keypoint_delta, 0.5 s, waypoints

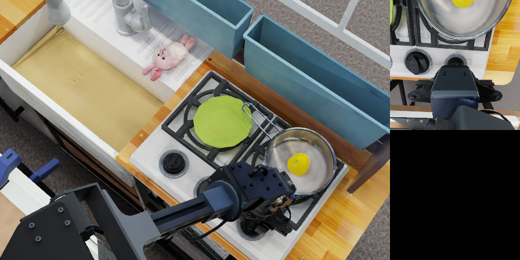R 88 710 149, 0 100 -1, 82 -1 -57, 22. Camera 753, 0 93 38, 100 0 0

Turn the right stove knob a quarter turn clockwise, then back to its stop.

R501514499516499487479500512
